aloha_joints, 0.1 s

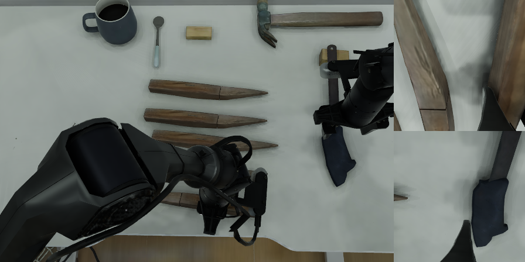R joints 7 123 -59 -2 30 4, 335 -258 88, 1 0 -100, 10 -100 0, 68. L joints -56 139 -76 13 36 30, 209 -2 18, 3 11 -99, -99 16 -1, 27. Camera -5 0 842, 41 3 -91, 0 -100 -3
[-0.983, 2.431, -1.324, 0.225, 0.622, 0.525, 0.27, 0.119, 2.153, -1.033, -0.030, 0.518, 0.067, 0.69]

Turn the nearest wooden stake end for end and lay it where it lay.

[-0.988, 2.406, -1.324, 0.218, 0.654, 0.526, 0.00, 0.119, 2.153, -1.033, -0.030, 0.518, 0.067, 0.70]
